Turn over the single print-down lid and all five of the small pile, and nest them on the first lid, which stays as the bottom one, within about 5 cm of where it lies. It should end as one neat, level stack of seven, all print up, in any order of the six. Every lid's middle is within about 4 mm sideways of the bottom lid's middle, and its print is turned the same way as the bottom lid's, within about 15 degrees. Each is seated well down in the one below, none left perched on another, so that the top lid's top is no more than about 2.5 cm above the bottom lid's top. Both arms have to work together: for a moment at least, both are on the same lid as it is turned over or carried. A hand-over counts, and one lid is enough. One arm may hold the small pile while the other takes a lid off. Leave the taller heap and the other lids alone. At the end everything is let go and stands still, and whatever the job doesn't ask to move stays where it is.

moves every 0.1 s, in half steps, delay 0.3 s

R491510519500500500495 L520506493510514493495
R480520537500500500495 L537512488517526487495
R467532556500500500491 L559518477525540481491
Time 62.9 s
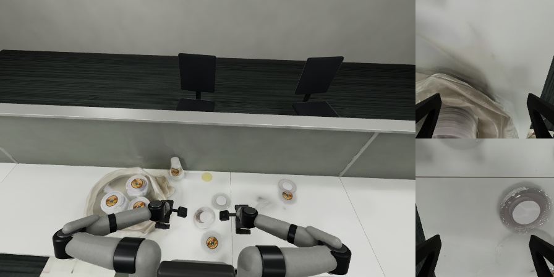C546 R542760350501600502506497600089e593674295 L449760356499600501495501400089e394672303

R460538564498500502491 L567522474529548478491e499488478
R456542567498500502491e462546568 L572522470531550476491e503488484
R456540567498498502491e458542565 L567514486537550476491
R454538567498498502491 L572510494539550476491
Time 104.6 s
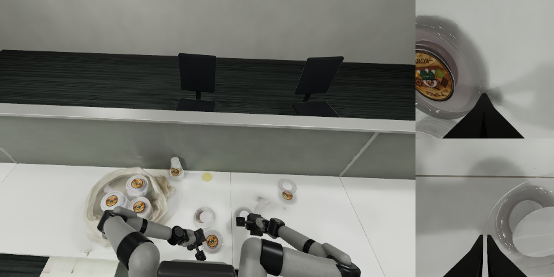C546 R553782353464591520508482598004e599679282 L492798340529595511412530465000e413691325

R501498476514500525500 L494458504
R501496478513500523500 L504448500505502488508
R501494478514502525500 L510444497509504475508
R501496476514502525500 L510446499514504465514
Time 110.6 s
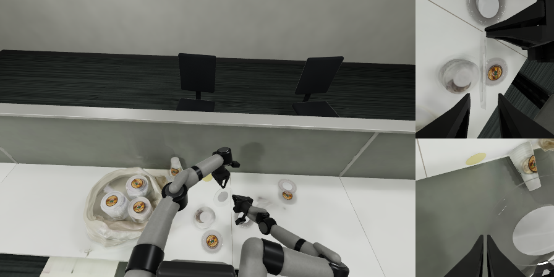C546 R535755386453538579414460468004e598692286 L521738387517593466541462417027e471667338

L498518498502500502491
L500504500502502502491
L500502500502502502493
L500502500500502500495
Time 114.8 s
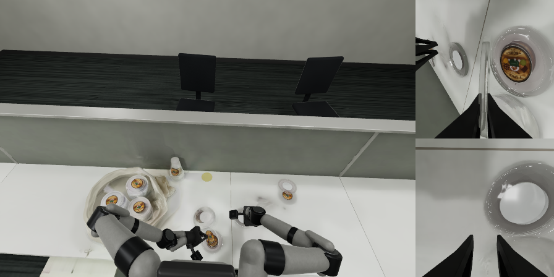C546 R556783360500600500506500600024e595688295 L501774340573564524439577480005e411679323

hold
R498524502 L504516500
R496548504 L508534498
R490560505 L504532500
R488556507 L504516502e481532487
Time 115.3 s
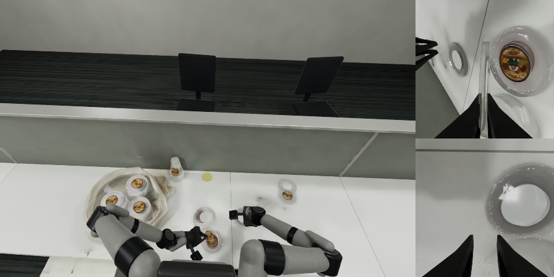C546 R556783360500600500506500600024e595689295 L500775340573564524439577480005e411679323

R492540506 L500506506504500500514e475526479
R496528504 L490508501500498500509
R500518508 L481520491498500500514
R500516508 L480526493500500500508
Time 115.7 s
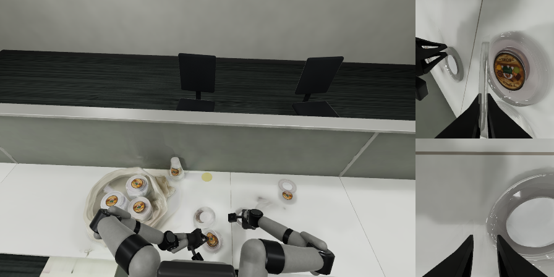C546 R555795359499600497506503600024e593696297 L502779340574563524440578482009e410685323

R500510506504500498495 L465542492498500504509e483526483
R500508500502500498495 L461546490498500504505e481530479
R500506496502500500491 L459550492496496508500
R502508494500500500491 L466544494499498510500
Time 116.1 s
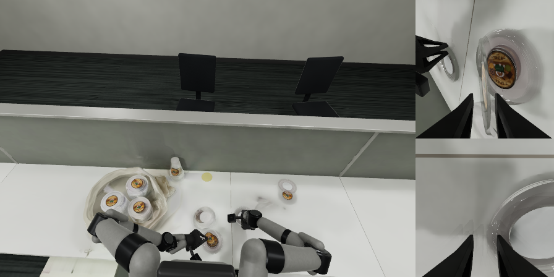C546 R555797361500600500506500600022e592699298 L499784337574564522439577481024e408688320

R500506494500500498493 L459530490495500522495
R500506494500500498495 L447524489490500537495
R500506492498500500495 L455522493485498549491e496472498
R502506494498500500495 L464528502485498555491e509484512
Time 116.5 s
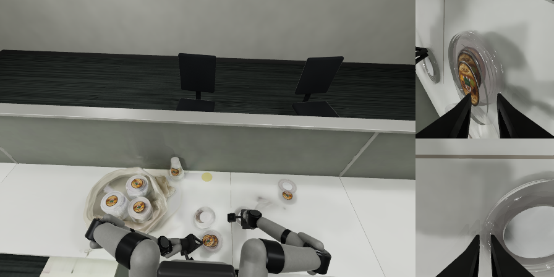C546 R555797362500600501506499600010e592699298 L491793335567571521432570478025e406691318

R502506494 L484516503490498533491
R502506496 L500500508498498508493
R502506494 L504496506502498500494
R502506494500500500506 L500498506502498500495
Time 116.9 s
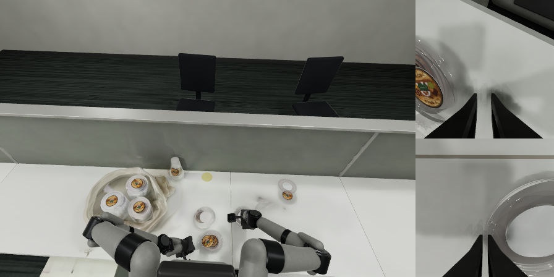C546 R555797362500600501506499600005e592699298 L483798332542590512414544473013e406687318

R502506494 L502498506
R500506494 L500498506
R500506494 L498500506
R500506494 L498500504
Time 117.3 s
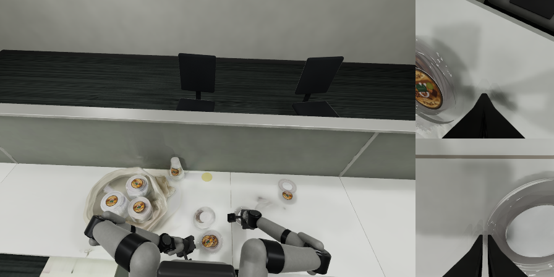C546 R555797362500600501506499600005e592699298 L483798333540591513413542473000e406687319

R500506494
R500506494
R500506494
R500506494
R500496494 L503504516493500516500
R502486494 L506510534488498535500
R500470496 L518504531493502522500
R500460498 L523498513
